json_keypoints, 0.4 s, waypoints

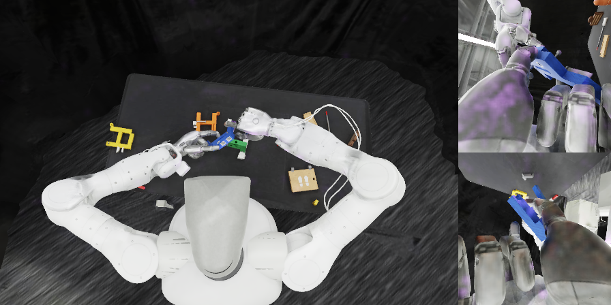R 436 -32 308, 24 51 -83, -47 -69 -55, 38, tips -48 -73 200, -45 -120 200, -24 -78 98, -3 -82 92, 18 -87 80. L 390 31 277, -12 -99 -5, 80 -7 -59, 50, tips -50 64 199, -50 126 200, -25 75 101, -5 78 96, 15 80 86. Camera 42 -27 1288, 30 1 -96, 2 -100 -1
{"right": {"points": [407.0, -92.4, 407.7, 449.3, -11.8, 324.3, 422.1, -51.5, 292.2], "thumb": [-47.6, -72.5, 199.7], "index": [-45.5, -119.6, 200.3], "middle": [-23.6, -78.0, 98.2], "ring": [-2.6, -81.6, 91.8], "little": [17.5, -86.7, 80.2]}, "left": {"points": [403.9, 149.6, 282.3, 417.9, 28.3, 255.6, 361.4, 33.0, 297.4], "thumb": [-49.6, 64.2, 199.5], "index": [-49.6, 126.1, 200.0], "middle": [-25.4, 74.9, 100.6], "ring": [-5.2, 77.6, 96.0], "little": [15.2, 80.4, 85.8]}}

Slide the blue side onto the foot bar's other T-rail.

{"right": {"points": [398.5, -76.2, 396.4, 440.3, 4.2, 312.7, 413.8, -34.8, 281.2], "thumb": [-47.8, -72.1, 199.8], "index": [-45.2, -118.8, 200.2], "ring": [-2.7, -81.7, 91.8]}, "left": {"points": [403.8, 149.6, 282.4, 399.6, 29.7, 269.3, 379.7, 31.4, 284.1], "little": [15.2, 80.5, 85.7]}}
